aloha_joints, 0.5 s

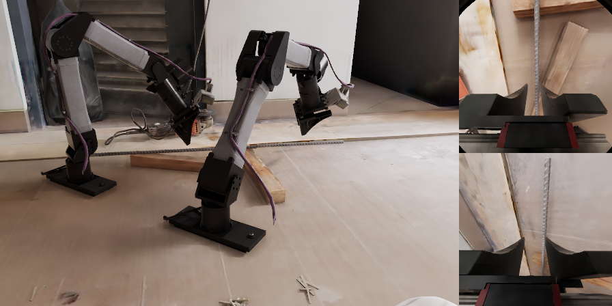R joints -1 128 113 -47 1 55, 532 -215 103, 48 -3 -88, -74 -56 -38, 47. L joints -22 86 54 -28 15 25, 298 77 78, 34 -43 -84, -78 -63 0, 30. Camera -591 -637 464, 79 50 -36, 53 -85 0
[-0.379, 1.504, 0.936, -0.485, 0.270, 0.437, 0.34, -0.022, 2.226, 1.968, -0.819, 0.018, 0.961, 0.54]

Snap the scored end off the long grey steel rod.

[-0.383, 1.550, 0.865, -0.380, 0.266, 0.433, 0.33, -0.119, 2.401, 2.091, -0.927, -0.334, 0.830, 0.54]
